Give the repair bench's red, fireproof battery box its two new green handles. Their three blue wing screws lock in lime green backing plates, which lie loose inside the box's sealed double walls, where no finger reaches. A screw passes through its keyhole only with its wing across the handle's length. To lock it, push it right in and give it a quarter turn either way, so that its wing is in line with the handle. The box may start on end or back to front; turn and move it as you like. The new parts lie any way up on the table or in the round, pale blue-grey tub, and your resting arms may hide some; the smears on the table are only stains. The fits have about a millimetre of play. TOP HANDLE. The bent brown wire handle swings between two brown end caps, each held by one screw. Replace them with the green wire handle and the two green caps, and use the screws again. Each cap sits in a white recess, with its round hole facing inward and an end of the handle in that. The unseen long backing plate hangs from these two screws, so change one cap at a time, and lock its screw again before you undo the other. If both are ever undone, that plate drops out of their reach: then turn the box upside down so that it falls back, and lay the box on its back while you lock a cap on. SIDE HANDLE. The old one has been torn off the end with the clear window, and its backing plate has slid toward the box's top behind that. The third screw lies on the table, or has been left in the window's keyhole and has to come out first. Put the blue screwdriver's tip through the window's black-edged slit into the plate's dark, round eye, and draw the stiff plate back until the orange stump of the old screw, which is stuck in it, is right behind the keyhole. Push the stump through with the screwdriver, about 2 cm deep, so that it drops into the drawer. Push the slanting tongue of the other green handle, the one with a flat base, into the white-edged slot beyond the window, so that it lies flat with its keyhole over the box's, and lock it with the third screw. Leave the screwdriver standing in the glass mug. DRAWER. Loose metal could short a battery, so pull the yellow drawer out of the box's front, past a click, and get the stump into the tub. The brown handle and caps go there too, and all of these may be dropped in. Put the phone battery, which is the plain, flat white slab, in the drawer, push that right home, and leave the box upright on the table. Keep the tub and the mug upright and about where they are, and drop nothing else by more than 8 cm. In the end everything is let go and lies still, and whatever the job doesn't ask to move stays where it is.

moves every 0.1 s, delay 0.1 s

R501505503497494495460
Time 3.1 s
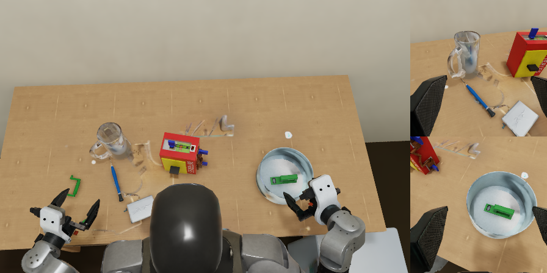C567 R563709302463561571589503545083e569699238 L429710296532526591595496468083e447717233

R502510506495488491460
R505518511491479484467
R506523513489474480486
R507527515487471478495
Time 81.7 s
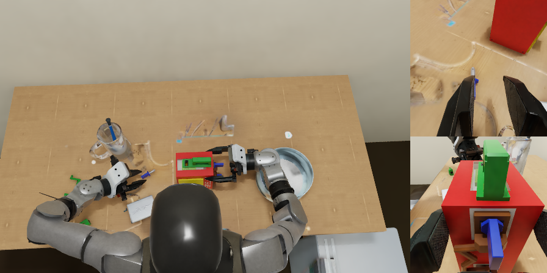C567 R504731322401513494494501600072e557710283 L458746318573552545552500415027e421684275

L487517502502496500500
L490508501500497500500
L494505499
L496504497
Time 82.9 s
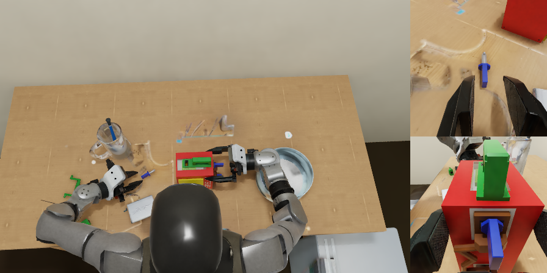C567 R504731322401513494494501600072e557710283 L455751319572551548555501417027e422690276

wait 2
L503505503501500500493
L506511506501500500493
L508515509
L507514511
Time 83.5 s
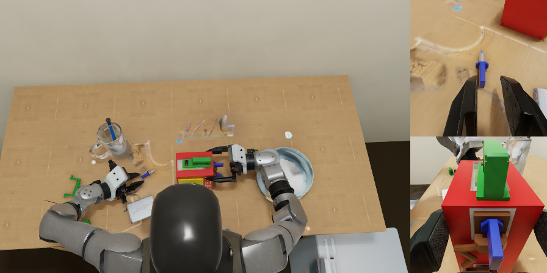C567 R504731322401513494494501600072e557710283 L457754319572551547555500416021e424693277

L505511509
L503509507
L502506505
L502505504
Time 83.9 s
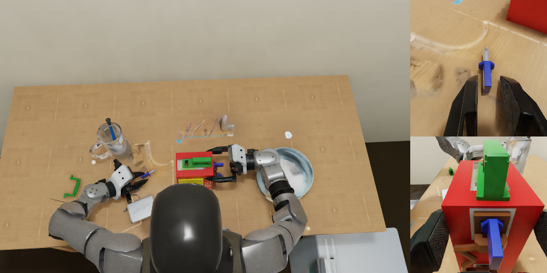C567 R504731322401513494494501600072e557710283 L458758321572551548555501417021e426697278

L501502503
L501501502
L501499502
L502499502
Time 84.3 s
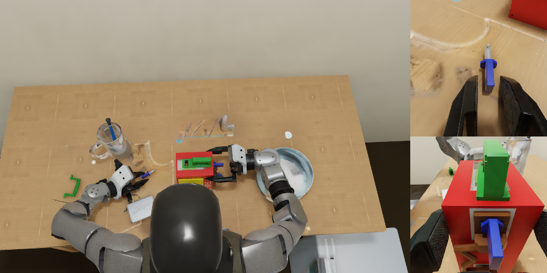C567 R504731322401513494494501600072e557710283 L458759322571551548556501417021e427699278

L502499502501500500480
L502499502501500500480
L502499501501500500492
L502499501501500500495
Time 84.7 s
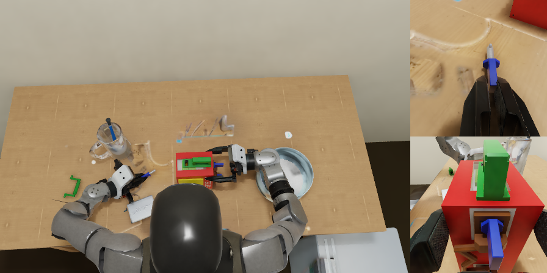C567 R504731322401513494494501600072e557710283 L458759322571551549556502417006e427699278

L501499501501500500495
L501500500500501500495
hold
hold
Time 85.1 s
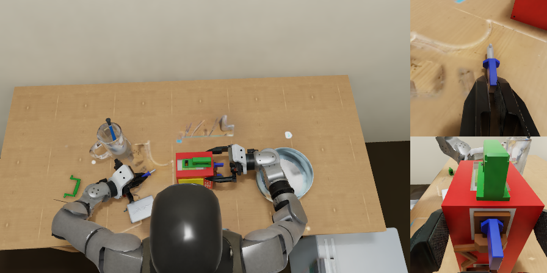C567 R504731322401513494494501600072e557710283 L459759322571550549556502417006e427698278

hold
hold
L499491500
L499482500
L501465498
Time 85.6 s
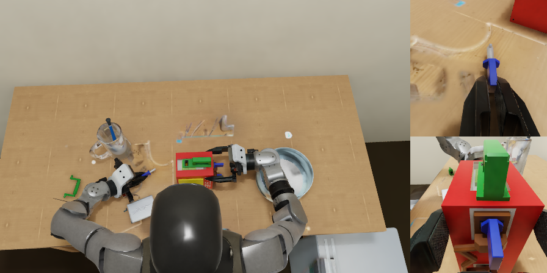C567 R504731322401513494494501600072e557710283 L457755324571550550556504417006e425694278

L503454494
L506444493
L509441490497502499495
L514447490500508505495
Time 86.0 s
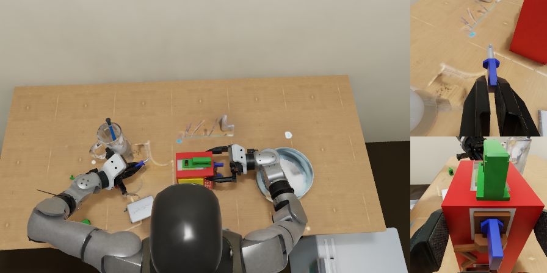C567 R504731322401513494494501600072e557710283 L456734325569550552557506418006e420679274

L518453490502514511495
L523468491507521520495
L522478492510525526495
L523489493513528530495
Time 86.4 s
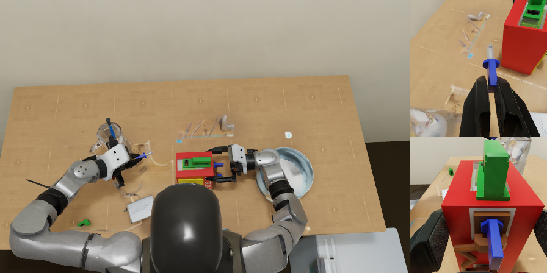C567 R504731322401513494494501600072e557710283 L462719323568560541535522409006e419668269

L520492496514527530495
L520494497515528530495e504500515
L520494498516528530495e506501518
L520490501518528530495
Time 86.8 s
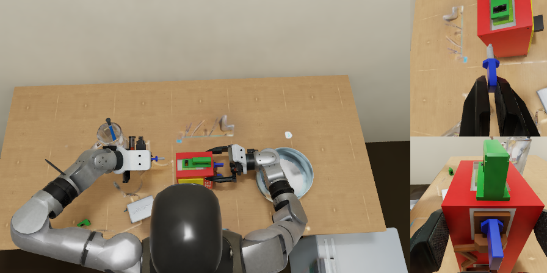C567 R504731322401513494494501600072e557710283 L469718322556578529491540409006e421666274

L520486504519528530495
L518488503518527530495
L517490502518526530495
L517490502518526529495
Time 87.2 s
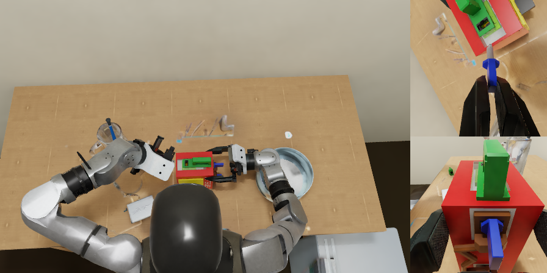C567 R504731322401513494494501600072e557710283 L477713323536589529444545430006e427663283

L517491502517526529495
L517492503517526529495
L517491503517526529495e532491523
L517490504517526529495e534491520
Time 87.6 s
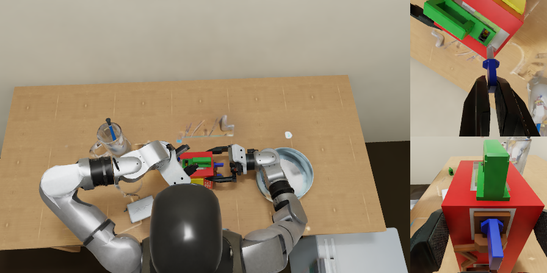C567 R504731322401513494494501600072e557710283 L484710323513592536411527463006e437658292

L518488504517526528495
L515490506516521522495
L510497505512516517495
L505505504507508509495
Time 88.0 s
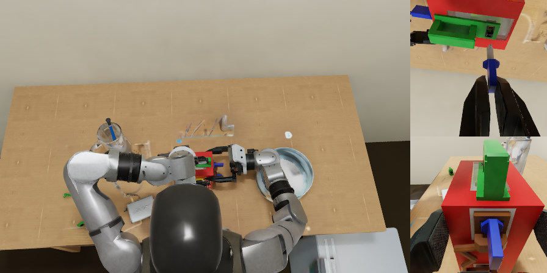C567 R504731322401513494494501600072e557710283 L490707324499587549400503493006e447656298

L503510504504503504495
L501510503e506499501
L501508502e505497500
L501504501
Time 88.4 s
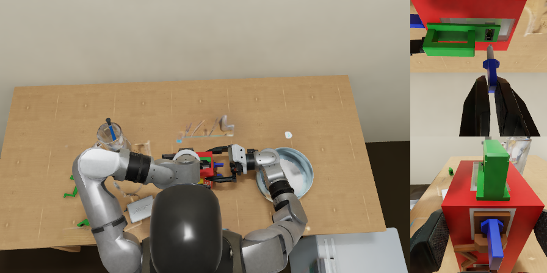C567 R504731322401513494494501600072e557710283 L491710325497585552400499496006e450656299

L501502500
L502500500
L502499500
L502499500
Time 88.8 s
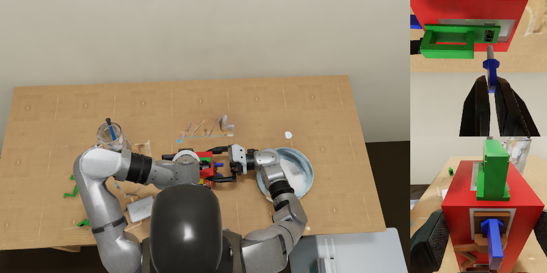C567 R504731322401513494494501600072e557710283 L490711325497585552400499496006e451655299

L502499500
L502499500
L502499500
hold
hold
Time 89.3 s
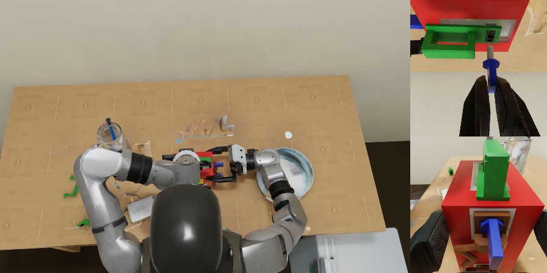C567 R504731322401513494494501600072e557710283 L491711325497585552400499496006e451655299

hold
L499501500498500498495
L498504500497500498495
L497505500497500498495
L498506500
L498506500
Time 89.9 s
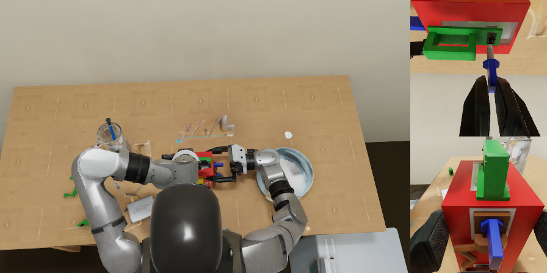C567 R504731322401513494494501600072e557710283 L491712325500587550400502496006e450656299

L498507500
L499507500
L499506501
L499504501
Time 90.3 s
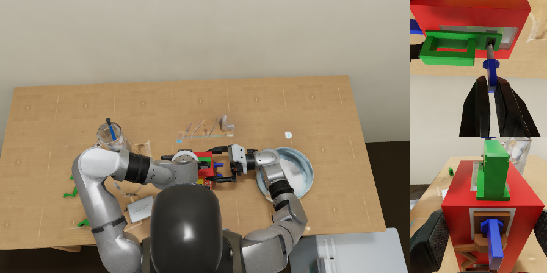C567 R504731322401513494494501600072e557710283 L491714324499587549400502495006e450656299

L498503501
L499502500
L499502500
L499502500
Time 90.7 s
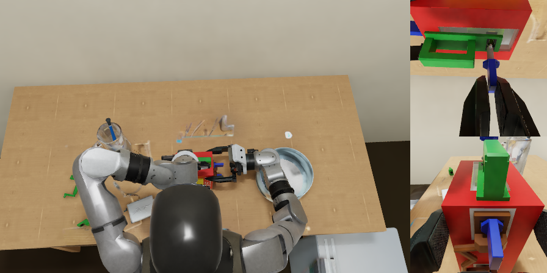C567 R504731322401513494494501600072e557710283 L491714325499587549400502495006e450657299

L498502500
hold
hold
hold
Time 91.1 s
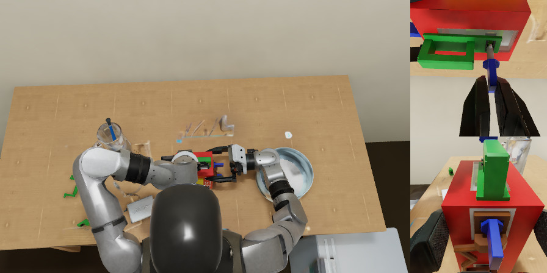C567 R504731322401513494494501600072e557710283 L490714324499587549400501496006e450657300

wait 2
L500500501
L500502501
L500504501
L500504501
L501502500
L501500499
